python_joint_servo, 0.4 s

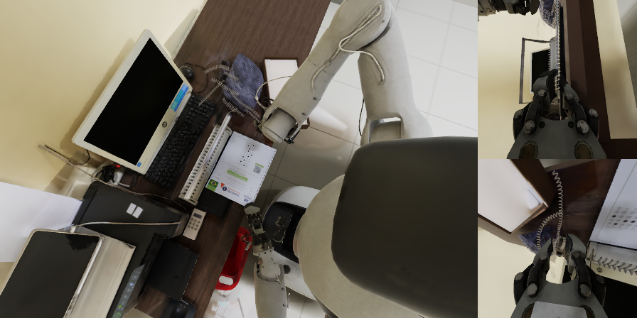R joints -134 49 108 -128 -101 -57 16, 336 -331 98, 27 -35 -90, 22 93 -30, 23. L joints 79 -52 -15 -91 167 35 -19, 254 -5 24, 62 -79 -1, 1 2 -100, 2. Camera 275 53 960, 10 -23 -97, -92 -39 0
right.servo_j([-2.340, 0.860, 1.886, -2.228, -1.762, -0.996, 0.282])
right.gripper.move(0.023)
left.servo_j([1.373, -0.909, -0.266, -1.586, 2.919, 0.616, -0.325])
left.gripper.move(0.002)

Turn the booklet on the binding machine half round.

right.servo_j([-2.339, 0.908, 1.869, -2.219, -1.701, -0.966, 0.312])
right.gripper.move(0.024)
left.servo_j([1.346, -0.913, -0.226, -1.581, 2.916, 0.622, -0.358])
left.gripper.move(0.000)
